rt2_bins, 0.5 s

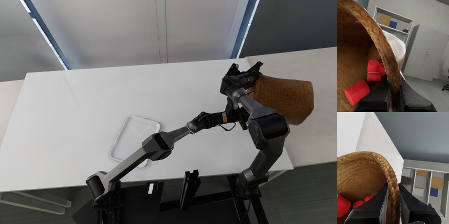R 424 -408 256, 48 -80 -36, 20 -30 93, 17. L 269 -377 192, 2 -98 18, -97 3 25, 11. Camera -182 21 972, 53 -1 -85, -6 -100 -2

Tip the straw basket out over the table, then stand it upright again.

0 119 125 124 121 136 131 255 117 121 128 122 136 130 255
